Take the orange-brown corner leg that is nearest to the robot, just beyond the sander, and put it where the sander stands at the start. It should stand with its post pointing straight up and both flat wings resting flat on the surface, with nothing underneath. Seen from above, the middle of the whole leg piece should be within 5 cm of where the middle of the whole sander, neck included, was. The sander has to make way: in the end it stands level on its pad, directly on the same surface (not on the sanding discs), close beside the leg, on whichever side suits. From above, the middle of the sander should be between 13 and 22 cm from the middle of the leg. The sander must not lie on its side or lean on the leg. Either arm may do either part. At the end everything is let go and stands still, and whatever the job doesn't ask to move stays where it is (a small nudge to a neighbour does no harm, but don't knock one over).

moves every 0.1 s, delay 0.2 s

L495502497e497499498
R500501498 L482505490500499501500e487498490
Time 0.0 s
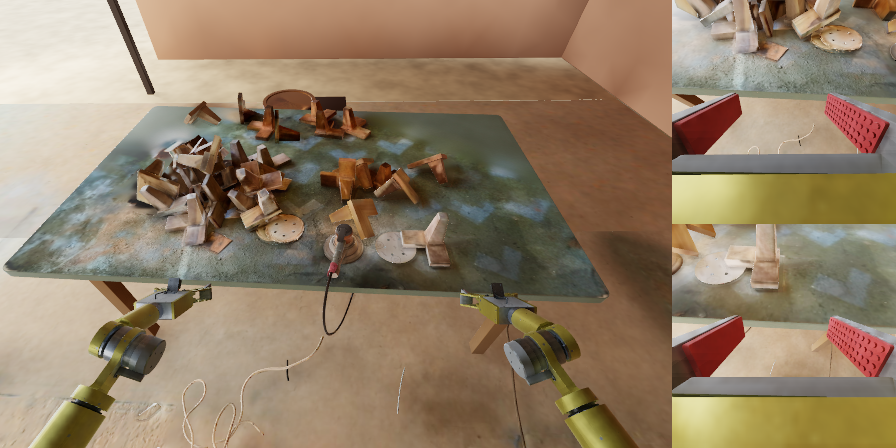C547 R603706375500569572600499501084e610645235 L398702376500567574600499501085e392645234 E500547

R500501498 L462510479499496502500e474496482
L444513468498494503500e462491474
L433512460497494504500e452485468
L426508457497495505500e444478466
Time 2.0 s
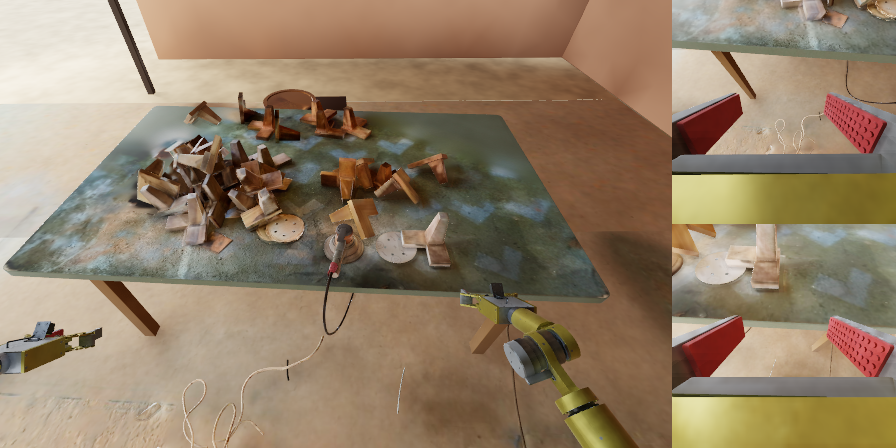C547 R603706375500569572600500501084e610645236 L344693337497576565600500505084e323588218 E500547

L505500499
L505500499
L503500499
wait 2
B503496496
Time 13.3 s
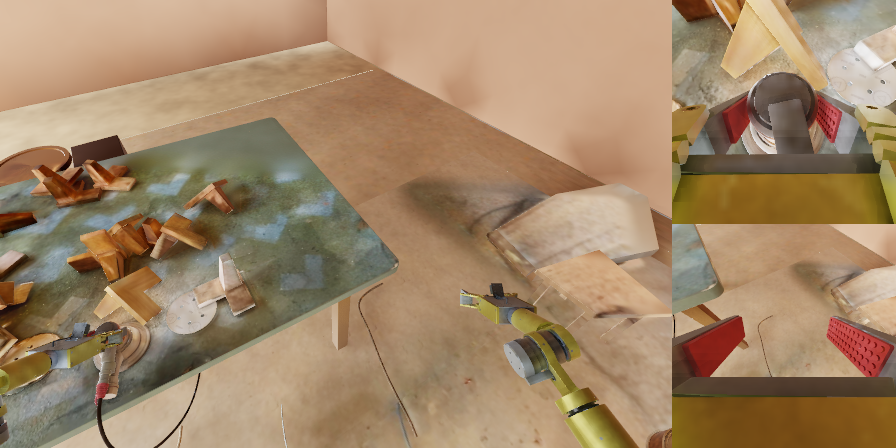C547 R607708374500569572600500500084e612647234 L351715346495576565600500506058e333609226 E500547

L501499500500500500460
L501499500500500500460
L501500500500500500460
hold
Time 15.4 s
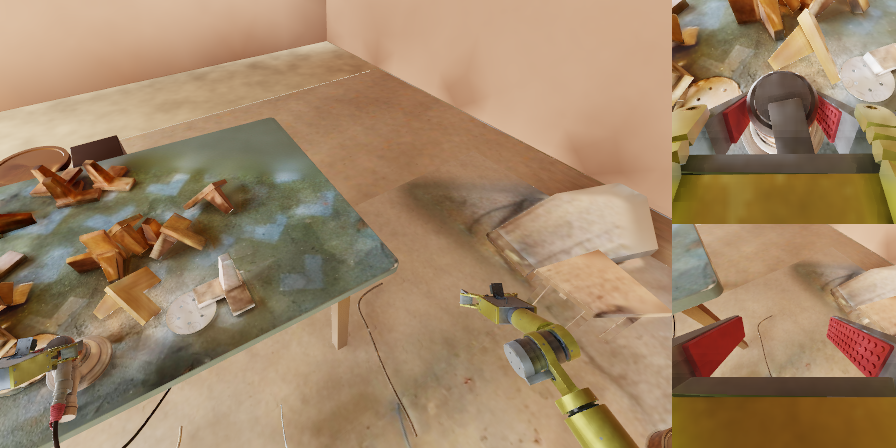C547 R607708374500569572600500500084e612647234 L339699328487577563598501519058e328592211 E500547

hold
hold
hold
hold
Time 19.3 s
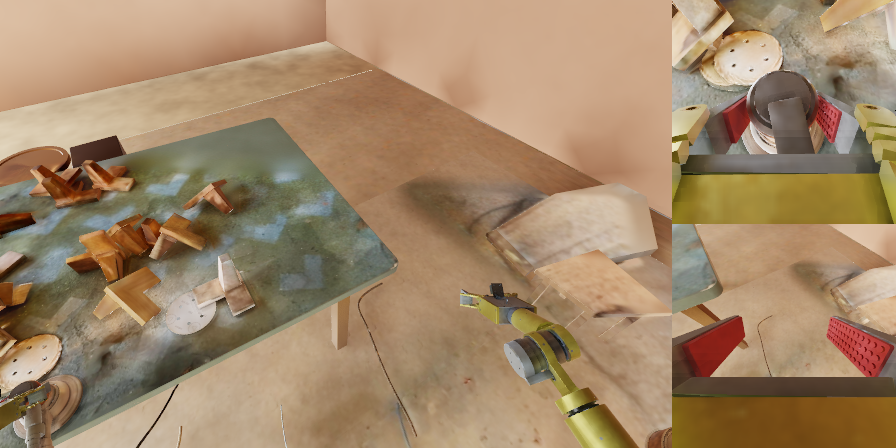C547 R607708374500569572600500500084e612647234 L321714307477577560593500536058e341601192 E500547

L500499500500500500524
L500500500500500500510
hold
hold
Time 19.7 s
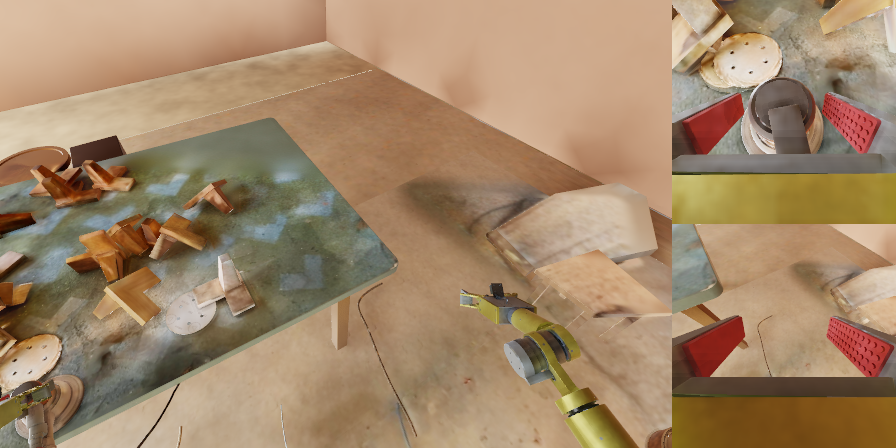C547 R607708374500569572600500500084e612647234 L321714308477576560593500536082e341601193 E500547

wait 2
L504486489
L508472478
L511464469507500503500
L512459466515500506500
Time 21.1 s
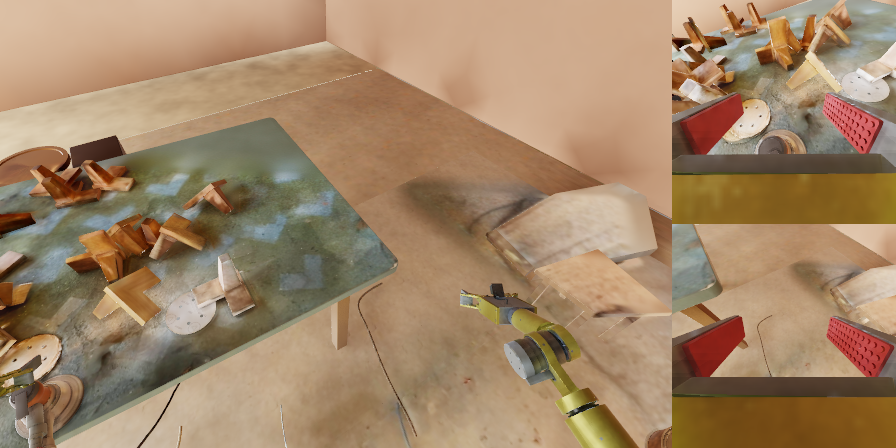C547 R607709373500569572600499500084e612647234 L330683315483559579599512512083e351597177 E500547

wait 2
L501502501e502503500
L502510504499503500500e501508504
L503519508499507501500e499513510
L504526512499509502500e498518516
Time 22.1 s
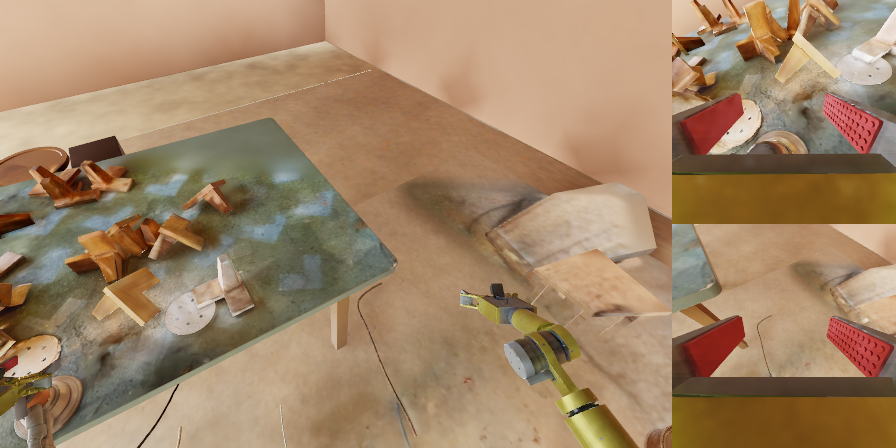C547 R607709373500569572600499500084e612647234 L332697320493562579599516496083e351607185 E500547

L508524535503516505500e494523539
L506518537505516506500e495521541
L504511538506515507500e495518542
L501504539507514508500e495514541
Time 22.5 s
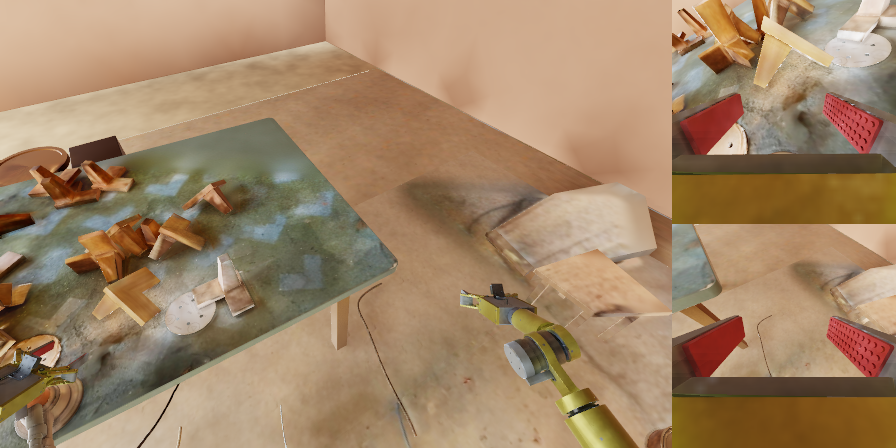C547 R607709373500569572600499500084e612647234 L336709333508560580593525473083e348616200 E500547

L499498538508513508500e496510540
L497493535509511507500e496507537
L495491531508509507500e497504532
L494490526507507507500e497502527
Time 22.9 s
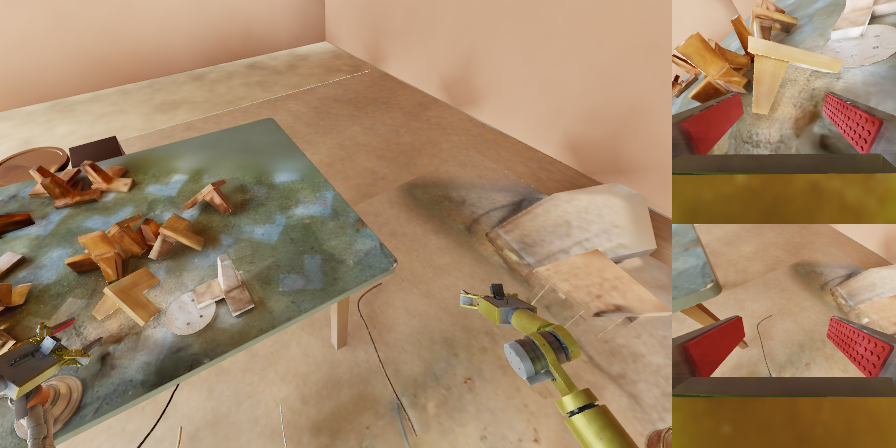C547 R607709373500569572600499500084e613647234 L337711348518552583582539457083e347622216 E500547

L495490519506505505500e498500519
L497494511503502502500e499500511
L499498505e500500504
hold
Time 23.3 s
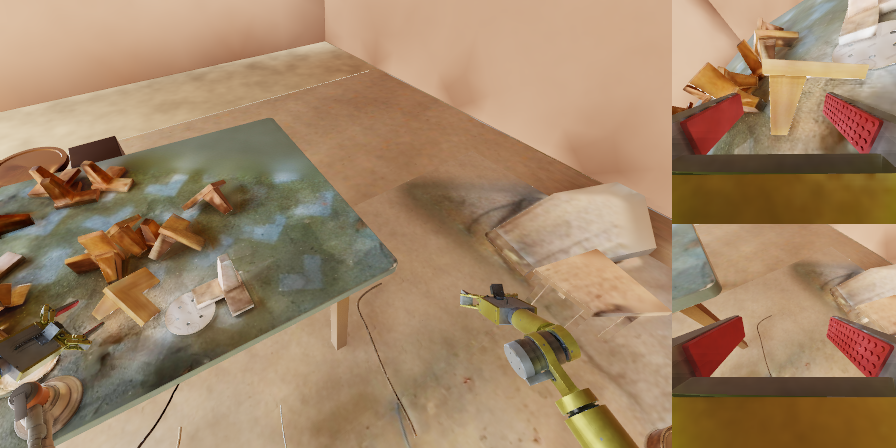C547 R607709373500569572600500500084e613647234 L335708357522546586574550454083e345623226 E500547

hold
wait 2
L500505503
L499510506
L499510508
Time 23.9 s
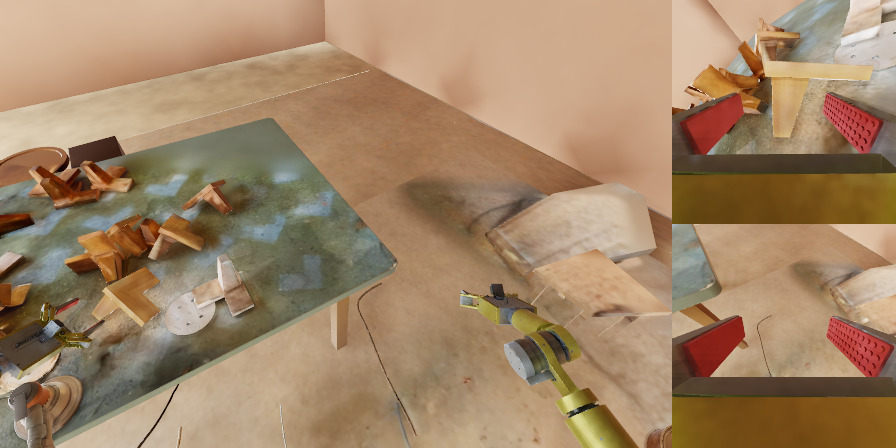C547 R607709373500569572600500500084e613647234 L334708358522546586573550454083e346624228 E500547

L500507507
L501507507
L501509509
L501509511
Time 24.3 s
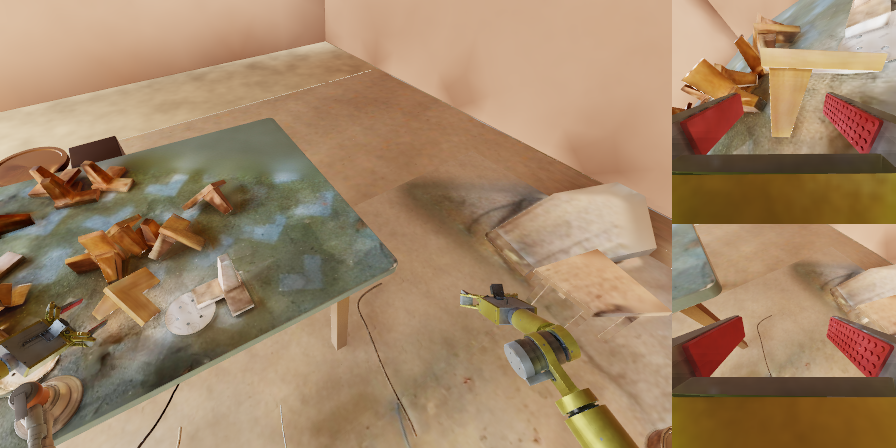C547 R607709373500569572600500500084e613647234 L334712361522546586573550454083e347625233 E500547

L500506508
L501505509
L502507510
L503507513
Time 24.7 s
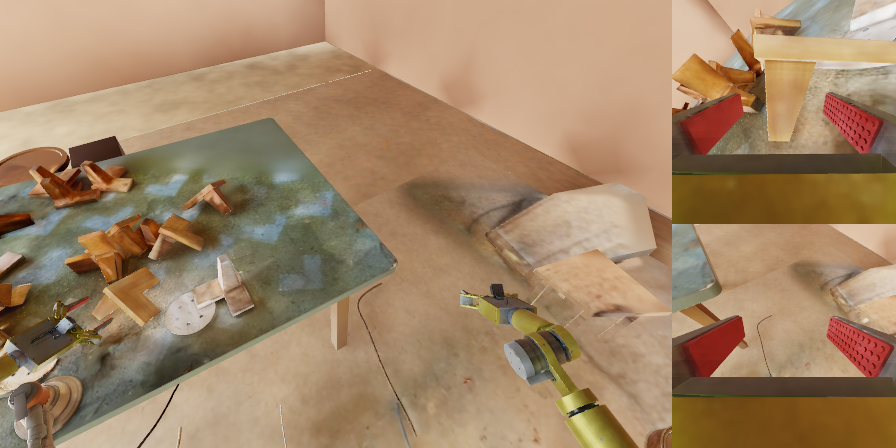C547 R607709373500569572600500500084e613647234 L334715364522546586573550454083e349627240 E500547

L503505510
L503503510
L503505511
L503505513
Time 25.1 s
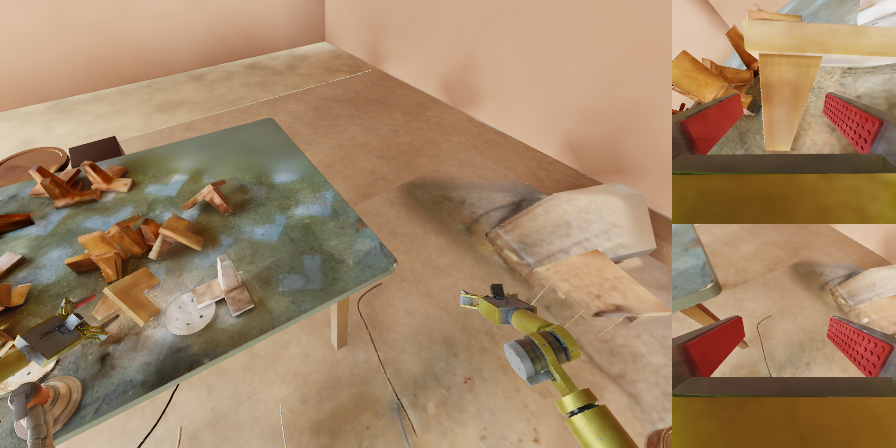C547 R607709373500569572600500500084e613647234 L335718368522546586573550454083e352627248 E500547

L504505513
L503504510
L502502508
L501500504500500501460
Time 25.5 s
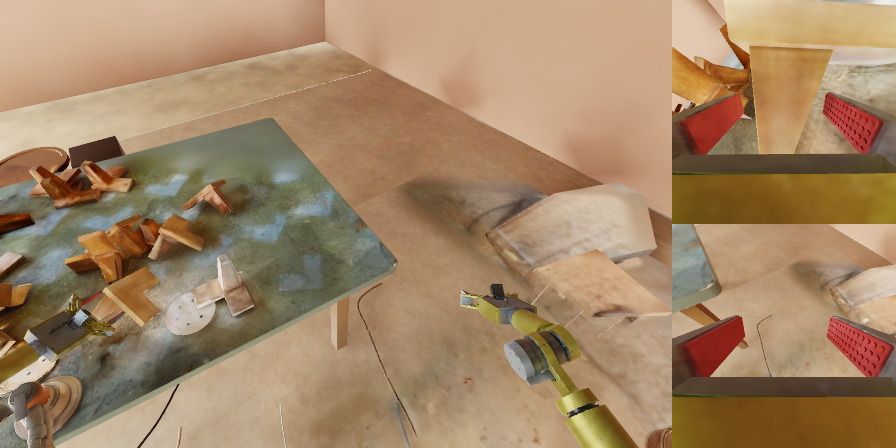C547 R607709373500569572600500500084e613647234 L336721373522546586573550454083e355627256 E500547

L501499502500500501460
L500499499500501500460e501498504
L499499500500500500460e501498507
L499500501500499500460
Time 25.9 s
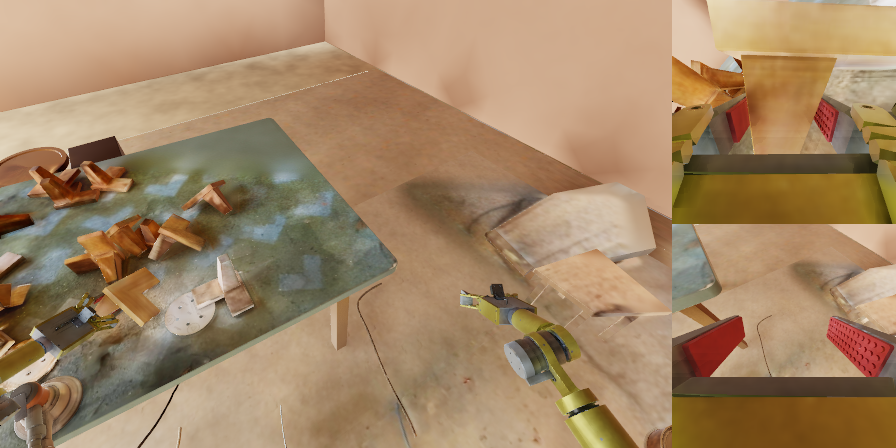C547 R607709373500569572600500500084e613647234 L338721374523546586572551454052e356627259 E500547

L499499500500500500460e499498503
L500500500500500499460
L501492499
L502484498e484502459
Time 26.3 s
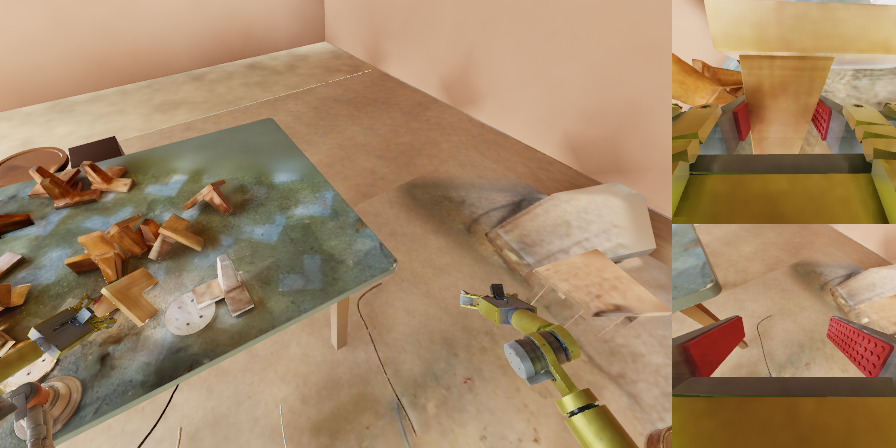C547 R607709373500569572600500500084e613647234 L337721374522546586572551454049e356627258 E500547

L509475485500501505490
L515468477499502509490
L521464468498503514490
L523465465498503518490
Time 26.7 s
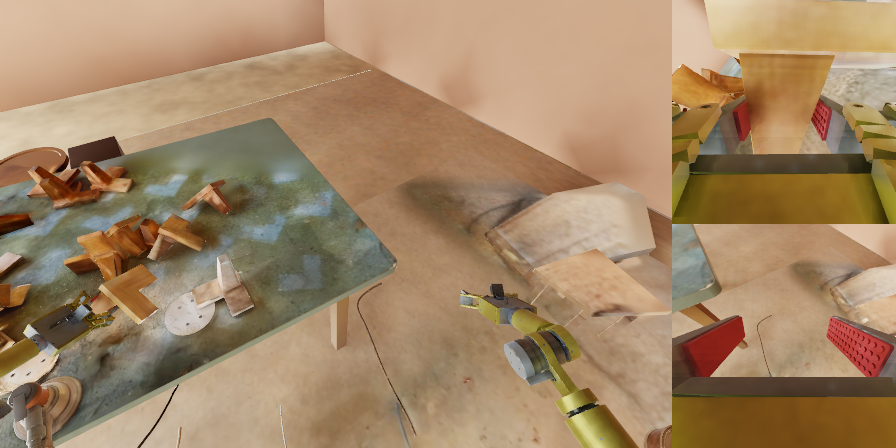C547 R607709373500569572600499500084e613647234 L340714372520548586571553454049e350627241 E500547

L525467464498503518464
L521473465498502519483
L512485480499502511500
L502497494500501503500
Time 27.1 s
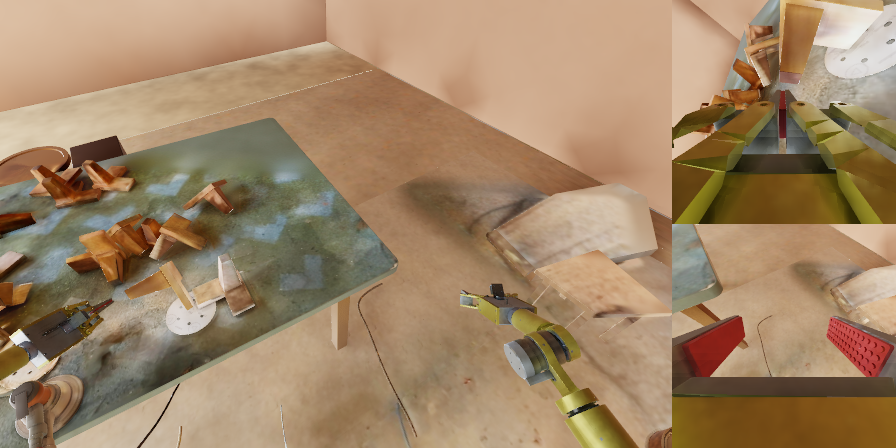C547 R607709373500569572600499500084e612647234 L350699358510554583555567450000e344620216 E500547

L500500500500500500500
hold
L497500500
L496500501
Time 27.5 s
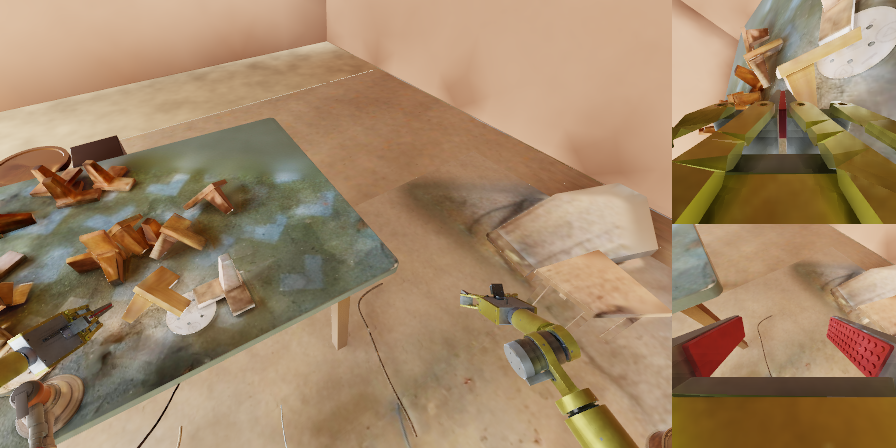C547 R607709373500569572600499500084e612647234 L353696354508555583551569449000e343617211 E500547

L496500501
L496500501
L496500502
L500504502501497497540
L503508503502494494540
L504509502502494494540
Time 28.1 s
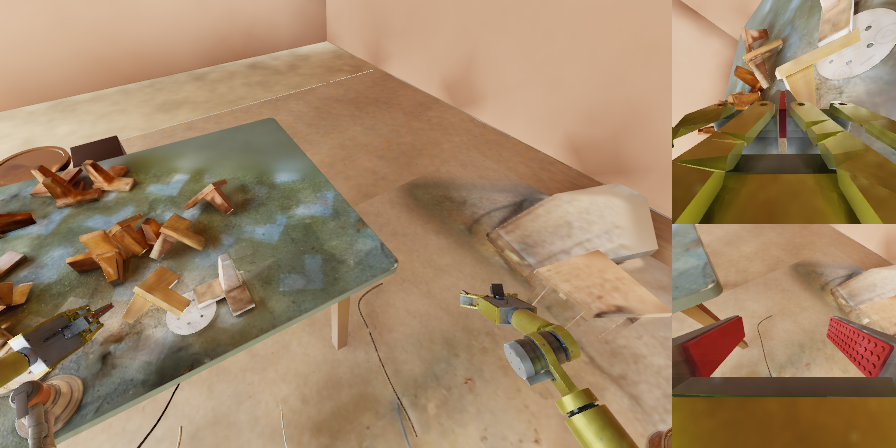C547 R607709373500569572600499500084e612647234 L353697354508555583552569449002e344618210 E500547

L503507502502494494540
L503507502502494494540
L503507502502495494533
L503506502501496495518
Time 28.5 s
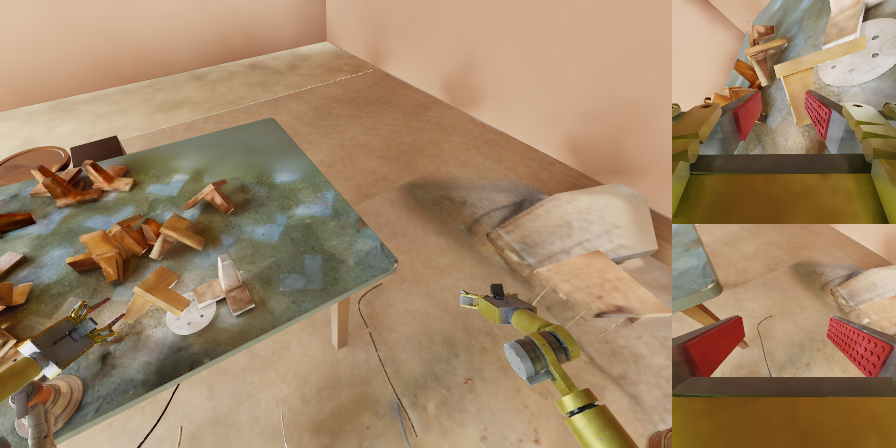C547 R607709373500569572600500500084e612647234 L354700355505552585562565456057e352625209 E500547

L502505502501496496505
L502504502501496496500
L501505501501496496500
L502504501501497497500
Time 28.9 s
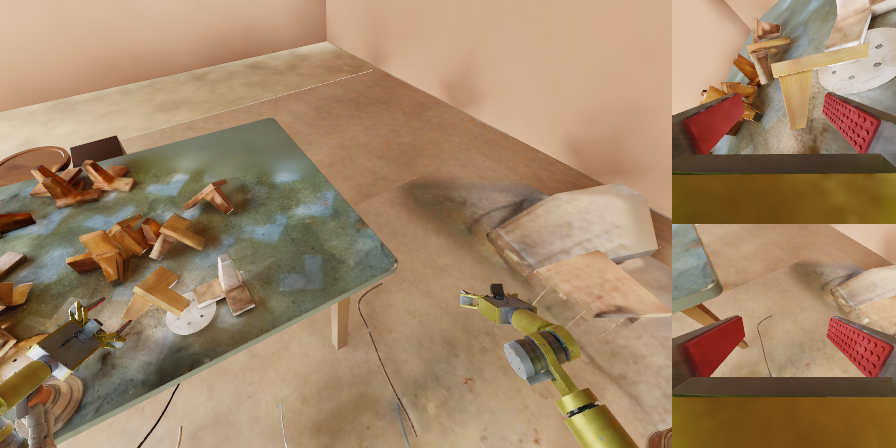C547 R607709373500569572600500500084e612647234 L356703356504550586569561461082e359630208 E500547

L502504501501497497500
L501503501501498497500
L500502501
L500502501501498498500
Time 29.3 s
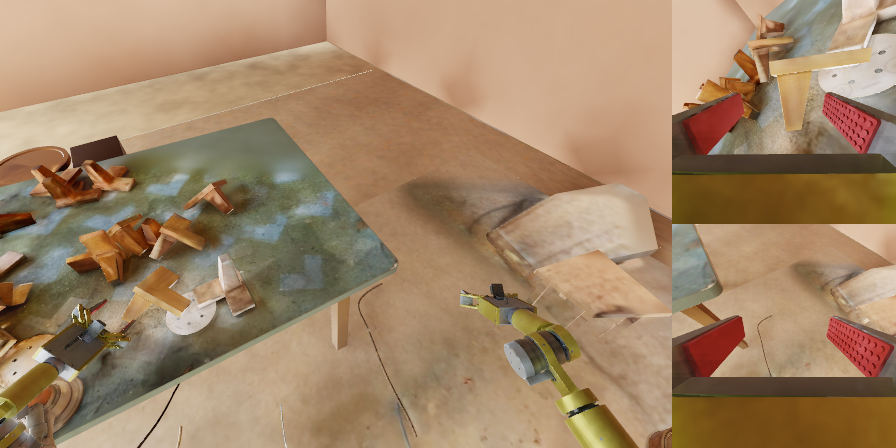C547 R607709373500569572600500500084e612647234 L357705356502549587574558466082e364633208 E500547

L501503501501498498500
L501503501500498498500
L501502501
L501502501501499499500
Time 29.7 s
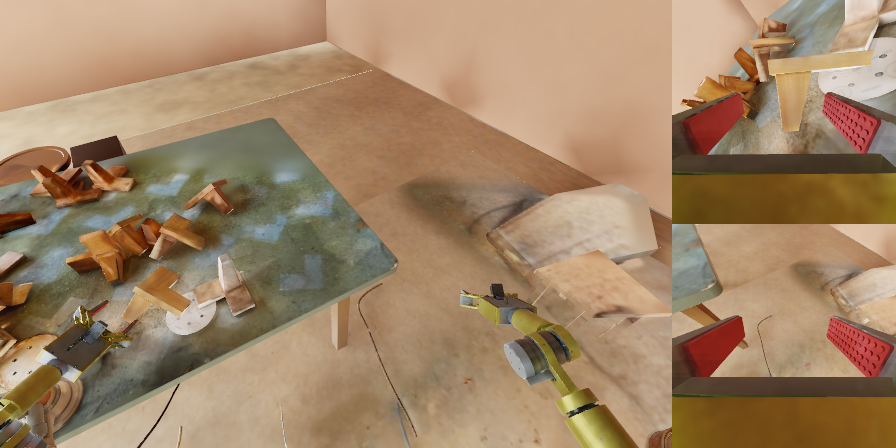C547 R607709373500569572600500500084e612647234 L357706356502548588576556468082e367635209 E500547

L501502501501498498500
L500502500500498498500
L500502500500498498500
L500502501
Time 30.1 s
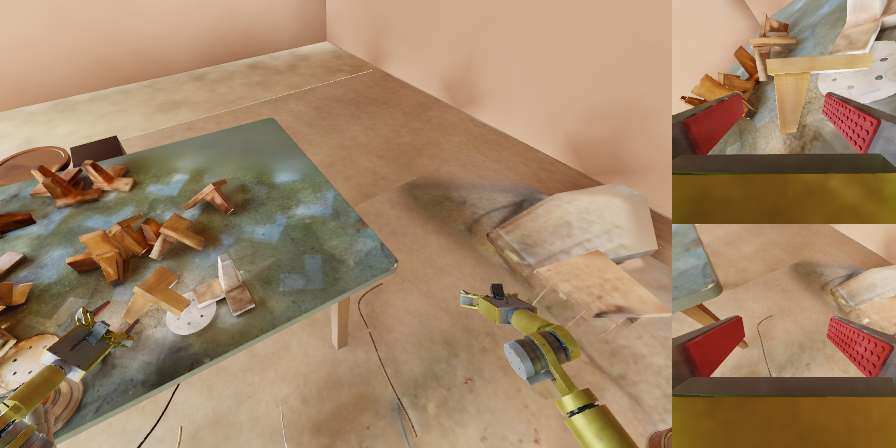C547 R607709373500569572600500500084e612647234 L358706357501547588578555470082e370636209 E500547

L501502501501499498500
L501502501501498498500
L500502501
L501501501
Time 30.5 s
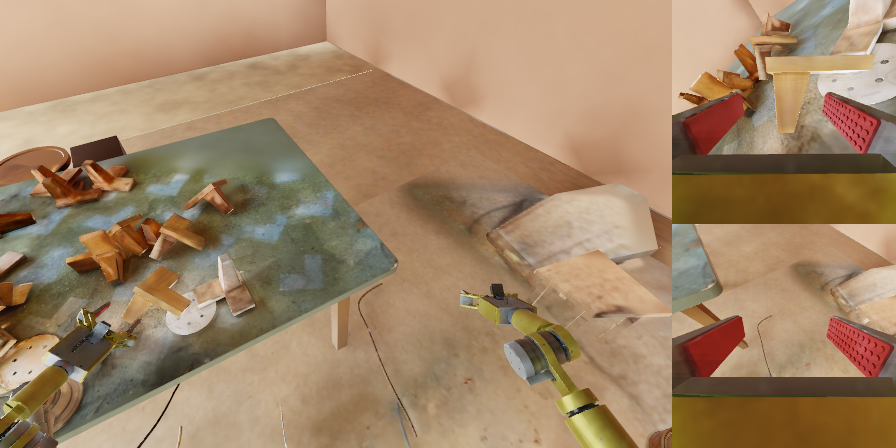C547 R607709373500569572600500500084e612647234 L358707357500546589581552472082e371637209 E500547

hold
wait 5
L499504503500499499500
L499509507
L500511509
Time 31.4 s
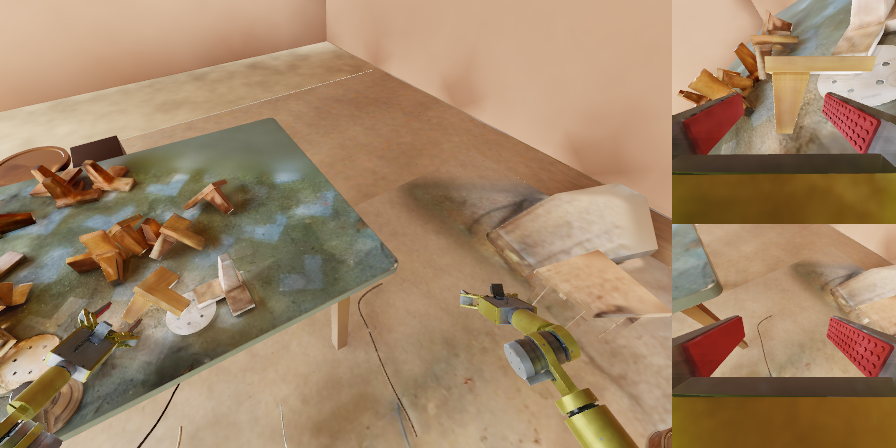C547 R607709373500569572600500500084e612647234 L358708357499546589581552473082e373638210 E500547

L500508507
L500507507
L500508509500499499500
L500509511
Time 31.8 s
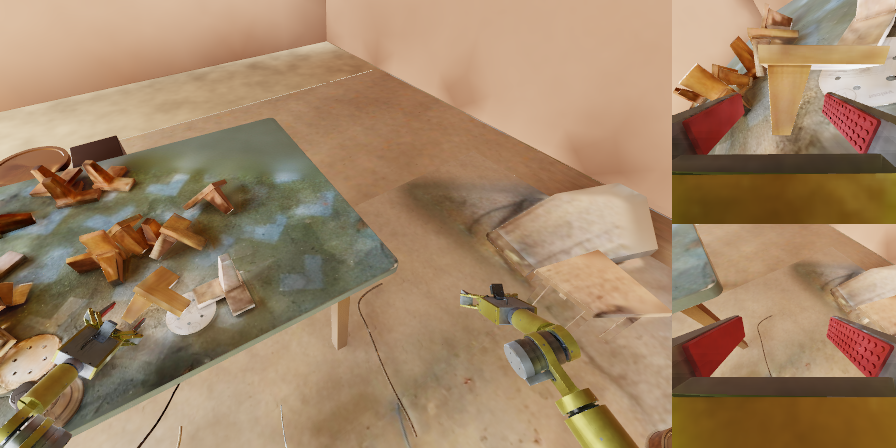C547 R607709373500569572600500500084e612647234 L358712360499547589582551474082e376640214 E500547

L500506508
L500505509
L500506511
L500507513500499499500
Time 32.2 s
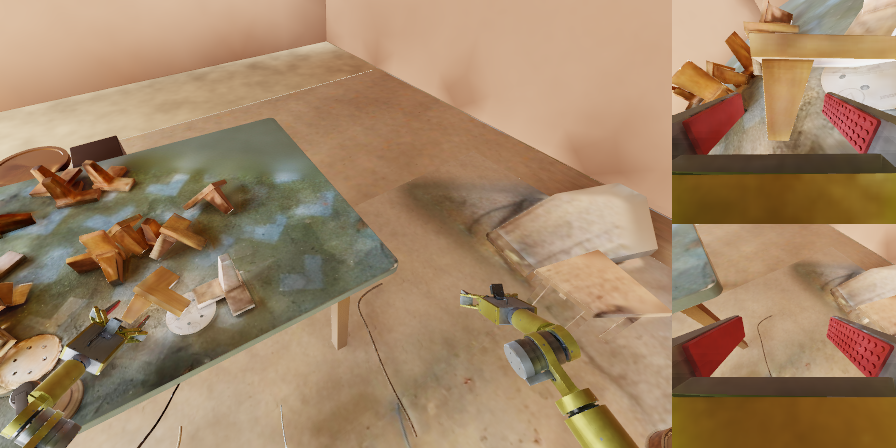C547 R607709373500569572600500500084e612647234 L358716364499547588582551474082e378642219 E500547

L499505509
L500504510
L500505512
L500505513
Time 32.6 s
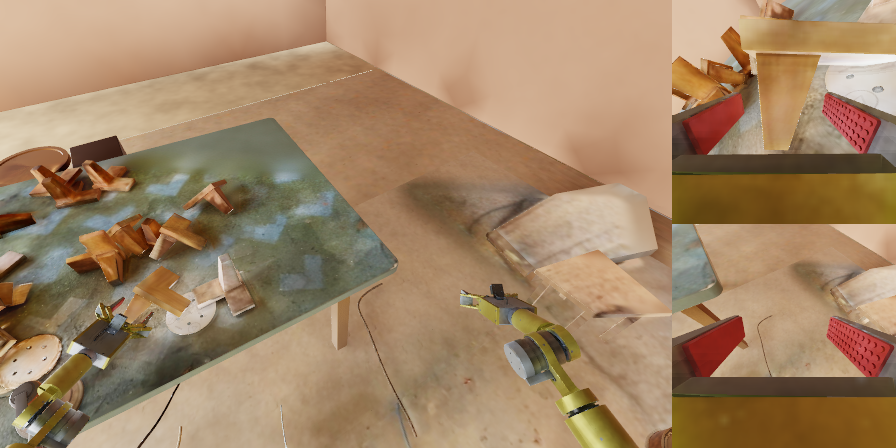C547 R607709373500569572600500500084e612647234 L358719368498547588583550475082e380643225 E500547

L500505513
L500504510
L500502507
L500501503501500500460
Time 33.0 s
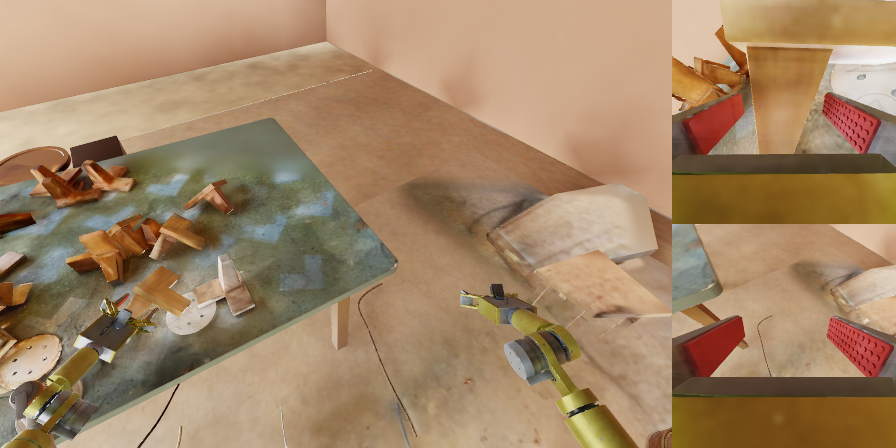C547 R607709373500569572600500500084e612647234 L358721373498547588583550475082e381644230 E500547

L500500501501500500460
L500500500500500500460
L500499500500500500460
L500499500500500500460
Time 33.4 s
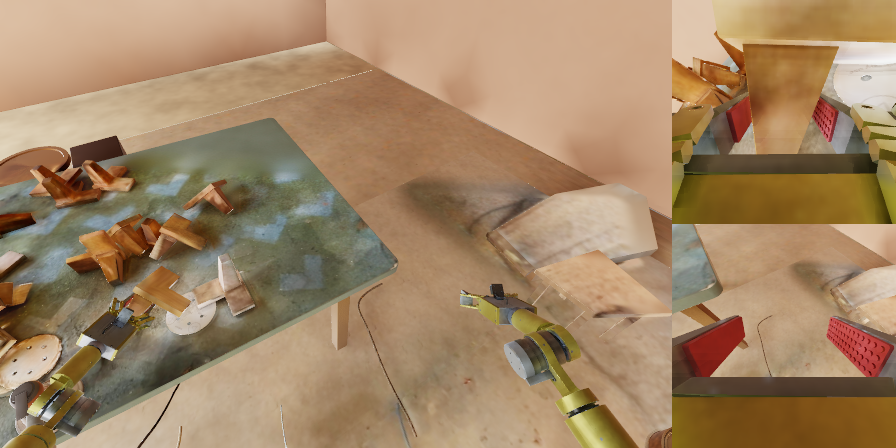C547 R607709373500569572600500500084e612647234 L357722374498546589583550475051e382644233 E500547

L500500500500500500460
L501500500500500499460
L501492498
L500483497
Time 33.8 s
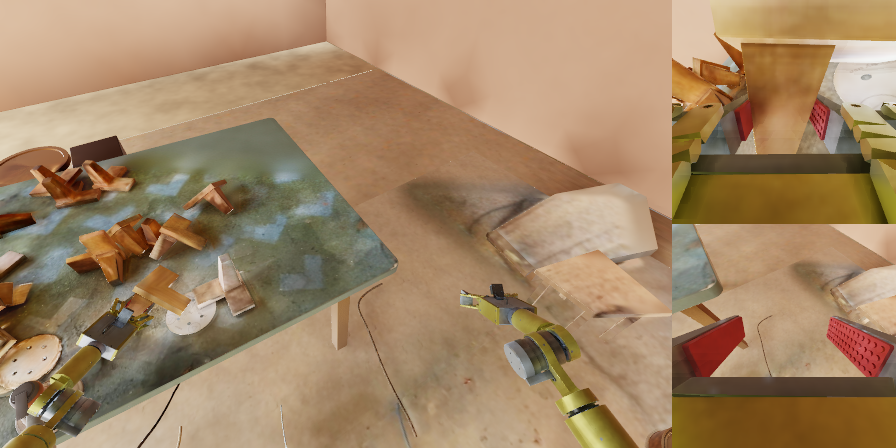C547 R607709373500569572600500500084e612647234 L357722374498546589583551475047e381644232 E500547

L503473486499501504490
L506467474498502508490
L509466464496503513490
L509465459495503517490
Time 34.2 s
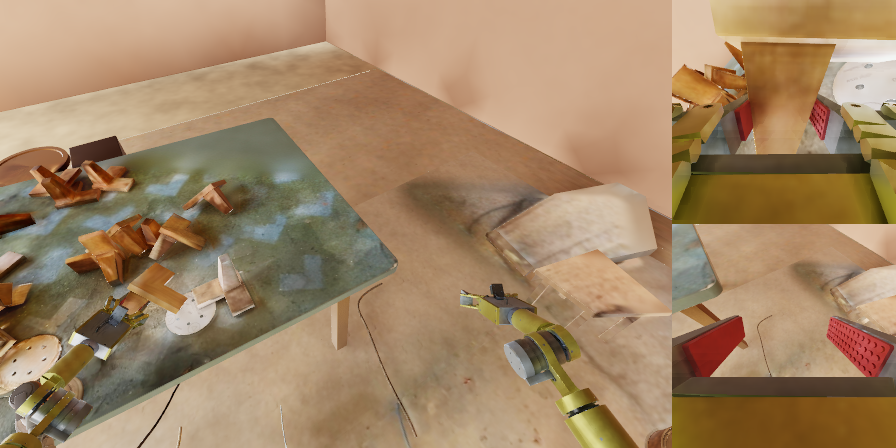C547 R607709373500569572600500500084e612647234 L358714370497547588581553475047e377642224 E500547

L511468458496504518490
L511471460496504518490
L506485476497502509490
L504495494
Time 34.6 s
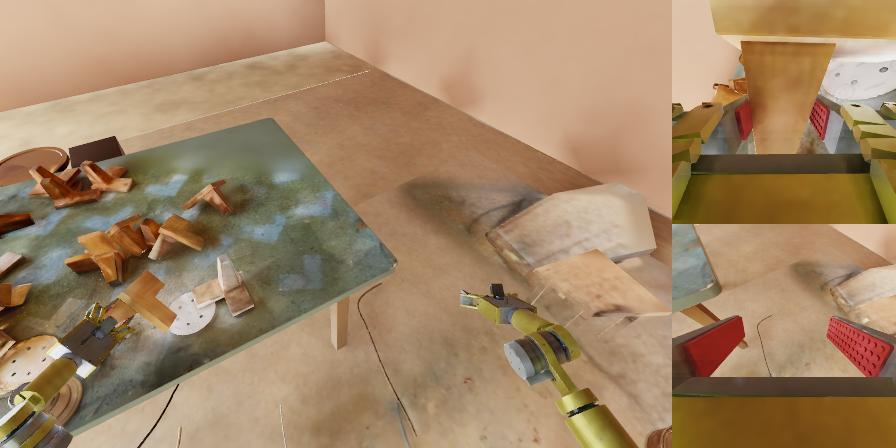C547 R607709373500569572600500500084e612647234 L361700354488551585564570468047e372636206 E500547

hold
hold
hold
L501499498499501506490
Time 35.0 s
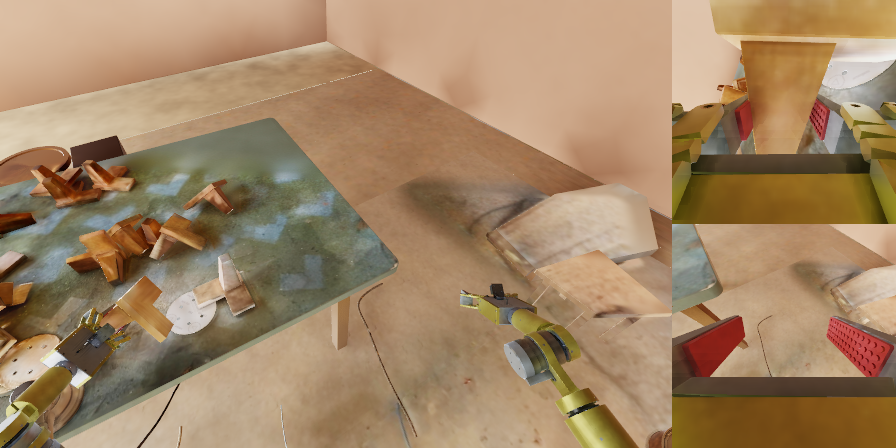C547 R607709373500569572600500500084e612647234 L362698349487552584560572465047e370634201 E500547

L501498495497502511490
L502497494496503514490
L502497494496503517490
L502498494495503517490
L503498495495503517490
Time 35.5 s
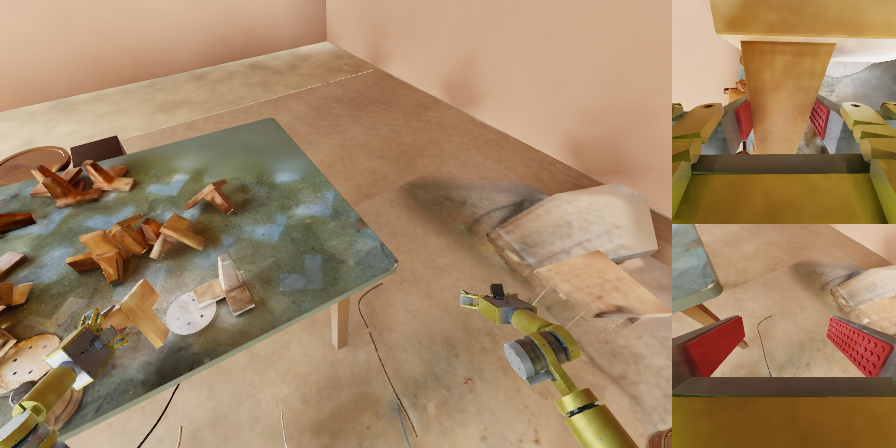C547 R607709373500569572600500500084e612647234 L362697347480553582545580460047e370634201 E500547

L503497495496503517490
L502497494496503517490
L502498494495503518490
L502499495495503518490
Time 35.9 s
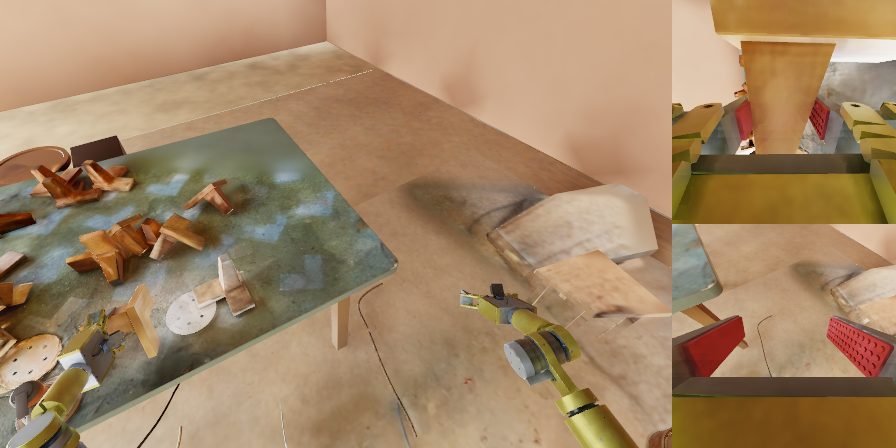C547 R607709373500569572600500500084e612647234 L362696345469552580521585452047e372635202 E500547

L503498495496503517490
L502498494496503517490
L502499494495504517490
L502499495495504517490
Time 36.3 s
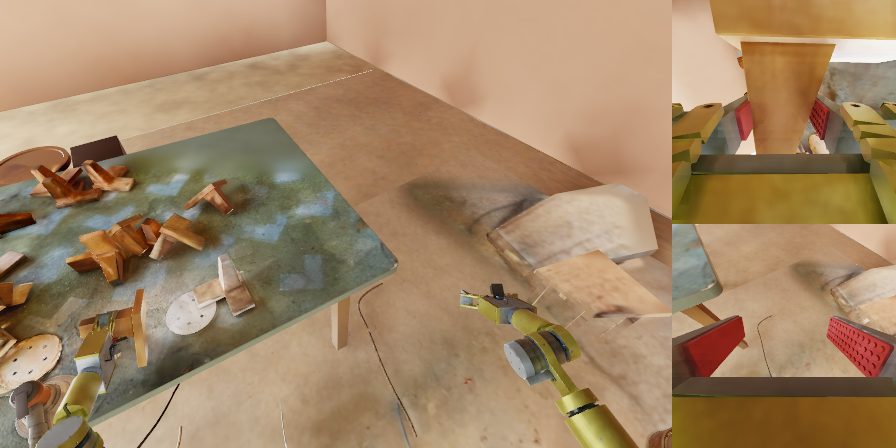C547 R607709373500569572600500500084e612647234 L363695342459548577496584446047e375637203 E500547

L502500495496503517490
L502501494496503518490
L502502494495503518490
L502504495495503517490
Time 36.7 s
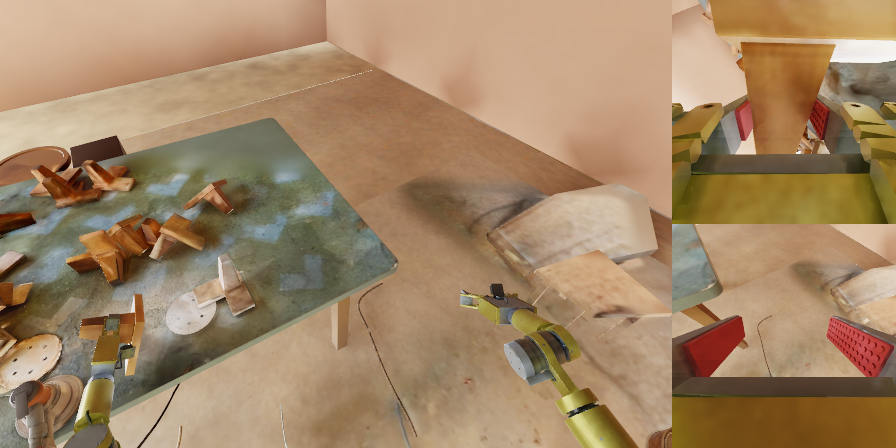C547 R607709373500569572600500500084e612647234 L363695340451542577472576441047e378639204 E500547

L502505495495503517490
L502506495495503518490
L502508496496503518490
L501509497496503518490
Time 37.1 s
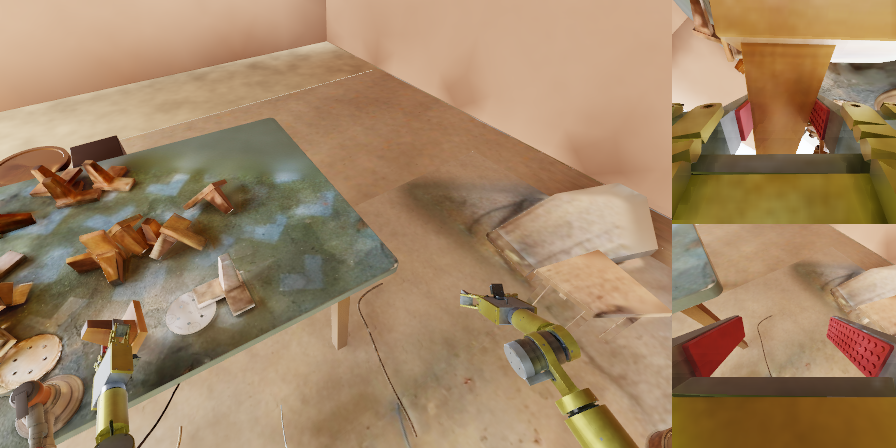C547 R607709373500569572600500500084e612647234 L364697337444534576451561437047e381641207 E500547

L501510498495503518490
L501511499495503518490
L501512499495503517490
L501513500495503516490
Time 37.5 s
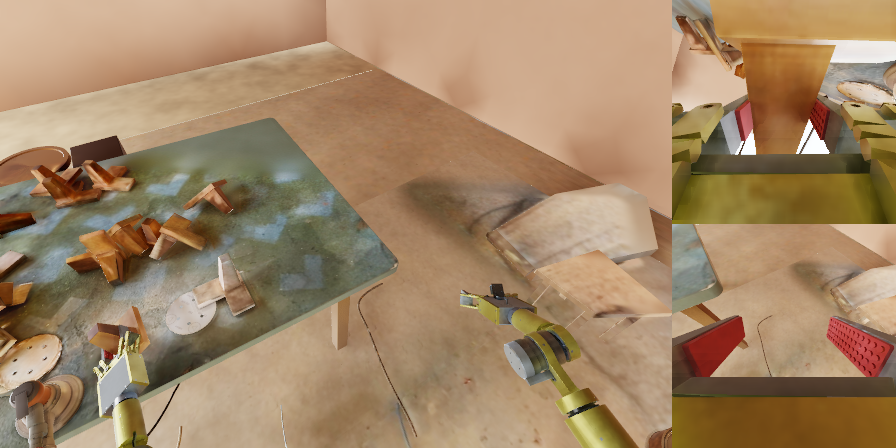C547 R607709373500569572600500500084e612647234 L364701336440523576435541436047e384643211 E500547

L501508501497502510490
L501508501498502509490
L501511500498502511490
L501514500497502511490
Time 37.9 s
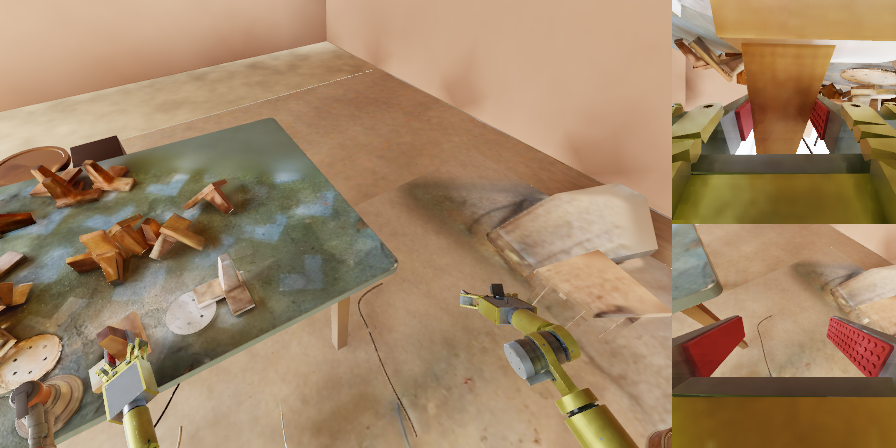C547 R607709373500569572600500500084e612647234 L364705336439516578426523437047e386645217 E500547

L500508501498501507490
L500508501498501506490
L501511501498501507490
L501513501498502508490
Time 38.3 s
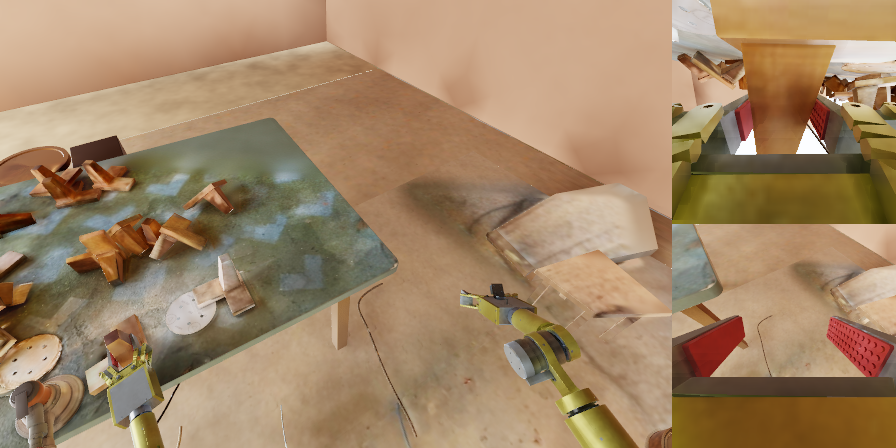C547 R607709373500569572600500500084e612647234 L364710335439511578422511438047e389646224 E500547

L501508501499501506490
L500506501
L501508501
L500507501
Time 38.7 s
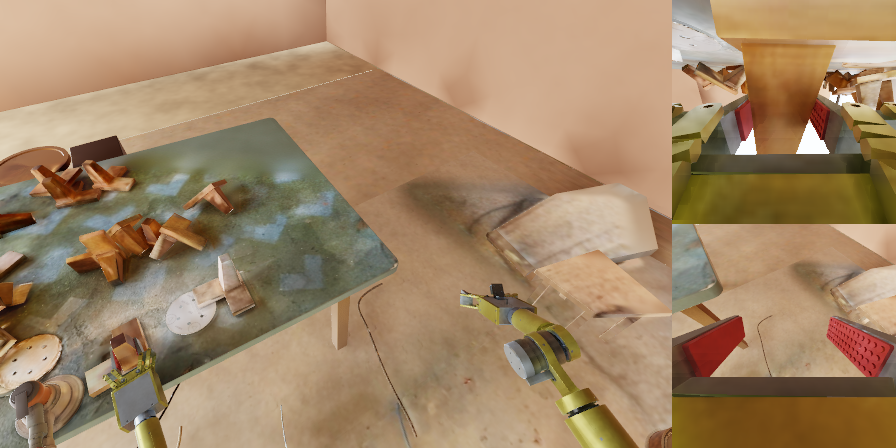C547 R607709373500569572600500500084e612647234 L364715335439507579421503439047e392647230 E500547

L500504501
L500502501500500500536
L501500500500500499536
L501499500500500499534
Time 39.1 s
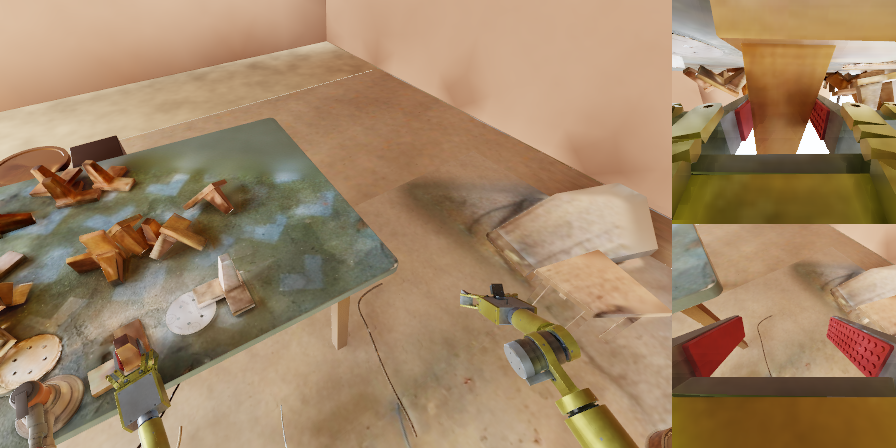C547 R607709373500569572600500500084e612647234 L364717335439507579421502439048e394647234 E500547

L500499500500500500517
hold
hold
hold
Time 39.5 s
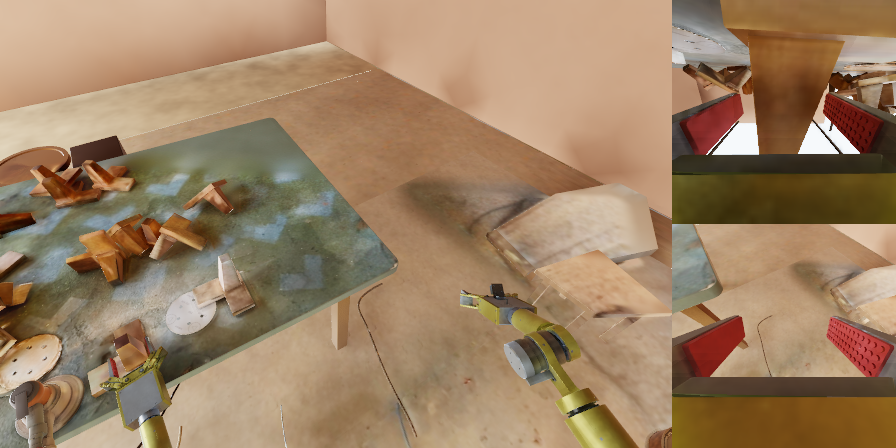C547 R607709373500569572600500500084e612647234 L365716336439507579421504439083e394647233 E500547

hold
L509489489
L518479477
L523474466
L526470462
L515483476
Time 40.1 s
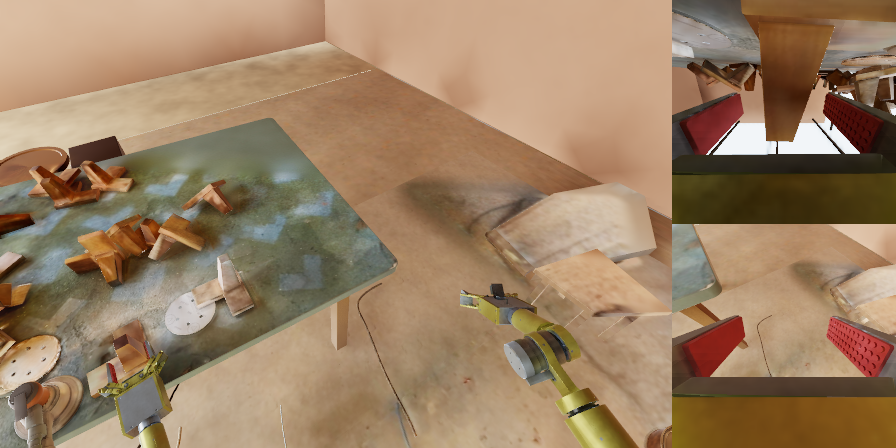C547 R607709373500569572600499500084e612647234 L371709328439507579421504439083e393647223 E500547

L504497492
hold
hold
hold
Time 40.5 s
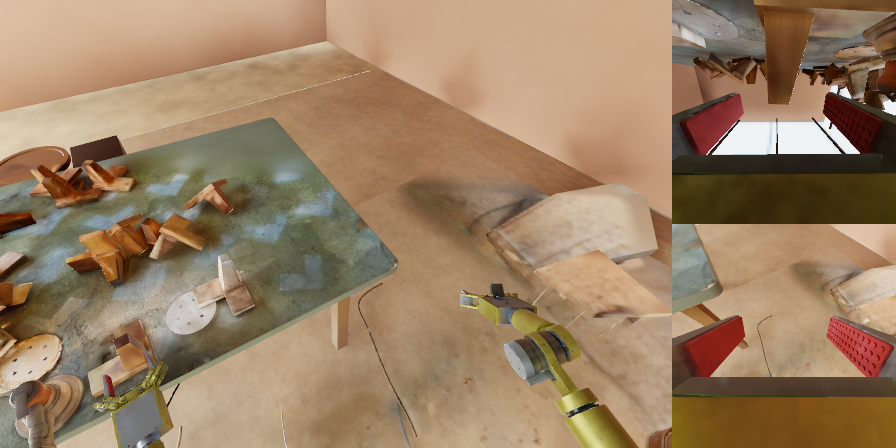C547 R607709373500569572600499500084e612647234 L375705322439507579421504439083e393645214 E500547

hold
hold
hold
hold
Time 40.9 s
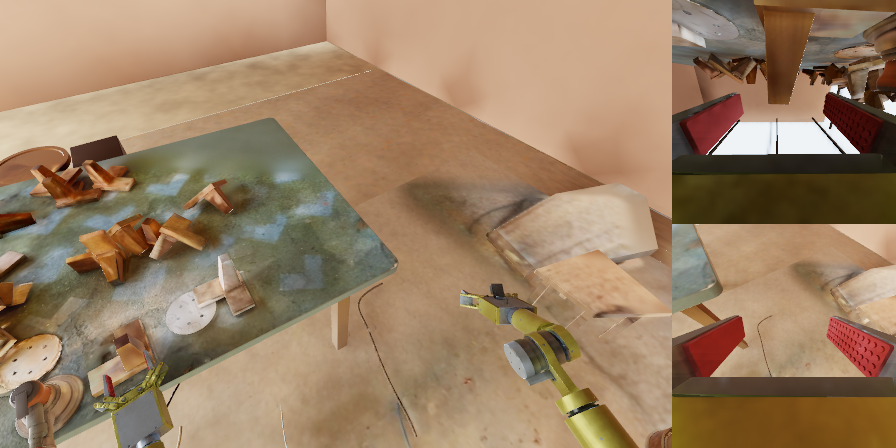C547 R607709373500569572600499500084e612647234 L375705322439507579421504439083e393645214 E500547

hold
hold
hold
hold
